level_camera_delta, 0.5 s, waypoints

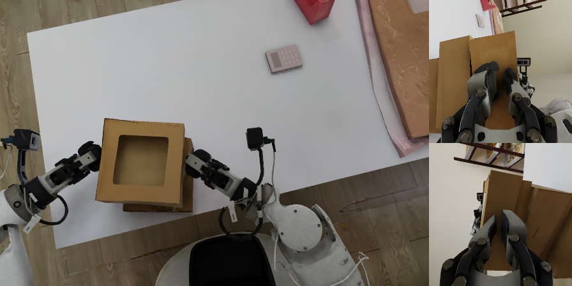R -48 691 120, -83 8 55, 18 98 13, 6. L -235 685 132, 77 11 62, 23 -97 -11, 7. Camera 881, 0 98 22, 100 0 0

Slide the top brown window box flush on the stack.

R501501484498511503499 L488506522499517501499
